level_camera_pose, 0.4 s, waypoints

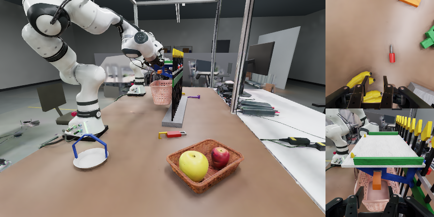R -39 64 1141, 20 46 86, 98 -5 -20, 52. L 36 360 1739, -2 100 -1, 98 2 22, 33. Camera 454, 0 32 95, 100 0 0
R490516535520546586598495480052 L509590685498600499598502522033

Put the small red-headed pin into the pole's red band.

R490516535519546587598495481052 L516592689500600500598500520034
